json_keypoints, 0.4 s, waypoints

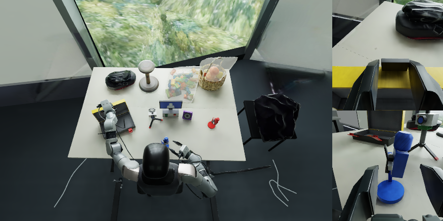R 196 -68 88, 56 83 -2, 83 -56 0, 46. L 452 362 174, 83 39 -40, 42 -91 -1, 30. Camera -144 -41 1193, 47 1 -88, 1 -100 0
{"right": {"points": [128.3, -167.5, 89.7, 168.4, -49.7, 87.7, 223.3, -87.1, 87.6]}, "left": {"points": [352.0, 315.1, 221.5, 462.2, 339.2, 173.7, 441.1, 384.5, 174.0]}}

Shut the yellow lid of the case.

{"right": {"points": [128.5, -167.5, 89.6, 168.2, -49.4, 87.7, 223.8, -87.3, 87.6]}, "left": {"points": [277.7, 279.2, 210.0, 386.9, 307.8, 165.1, 371.4, 342.3, 165.1]}}
